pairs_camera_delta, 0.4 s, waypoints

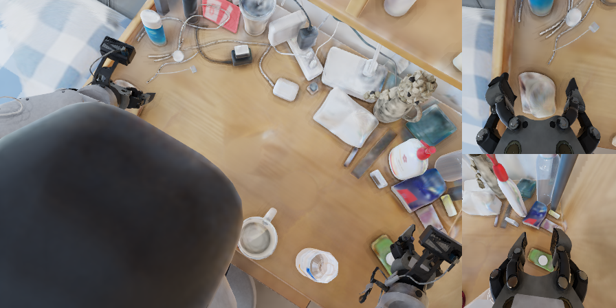R 389 165 910, 46 -62 63, 84 54 -9, 49. L -238 -158 1061, 18 -35 92, 93 37 -5, 105. Camera 1056, 0 -17 -99

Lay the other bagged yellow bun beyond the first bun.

R: position x=+0 y=+0 z=+0 rotation rx=+0.0 ry=+0.1 rz=+0.0 grip=+1 | L: position x=-20 y=+39 z=+9 rotation rx=-0.3 ry=-0.8 rz=-6.8 grip=+1
